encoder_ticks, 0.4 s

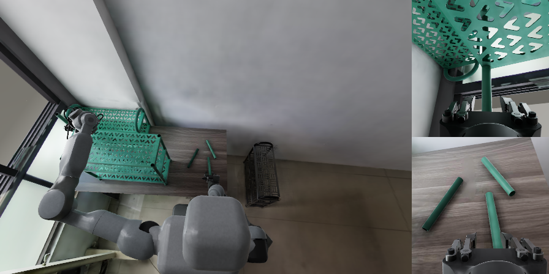R joints -62 69 -9 114 62 -36 57, 445 -39 68, 65 15 -74, 5 -99 -16, 43. L joints -74 -22 97 -72 43 -23 76, 535 754 527, 30 72 -62, -92 39 1, 46. Camera 25 -3 1383, 48 0 -88, 4 -100 2
1340,2834,1951,3348,2749,1643,2700,43,1210,1800,3149,1227,2537,1789,2909,46

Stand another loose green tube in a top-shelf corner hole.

1486,2819,1856,3190,2764,1622,2681,42,1149,1806,3124,1135,2499,1793,3023,46
